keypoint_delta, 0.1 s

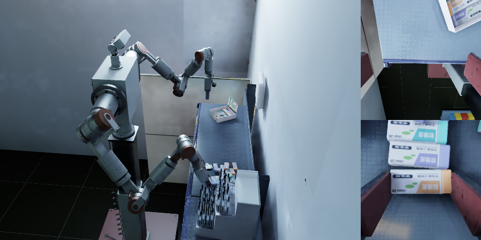R 141 1241 1268, 44 90 6, 15 0 -99, 52. L 181 1139 1972, 1 100 -1, -9 -1 -100, 84. Camera 1259, 0 56 83, 100 0 0

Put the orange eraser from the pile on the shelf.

R497486501501501488498501510 L501499498499499500499500500
